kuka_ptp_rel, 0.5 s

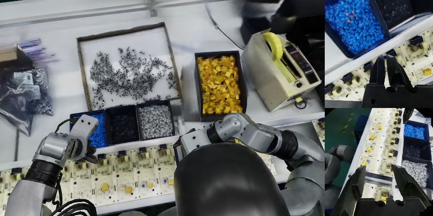R joints -53 -45 34 -40 27 54 59, 170 17 180, -18 72 -67, 97 25 0, 49. L joints -55 91 -49 -4 -70 66 -26, 232 268 108, 12 -18 -98, -48 -87 10, 6. Camera 64 81 798, 37 -5 -93, -13 -99 0

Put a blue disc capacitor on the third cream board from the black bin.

R: GRIP(49.7)
L: PTP_REL {A1 14.21, A2 20.65, A3 -5.67, A4 -31.39, A5 -13.02, A6 -20.73, A7 16.73}
L: GRIP(1.4)
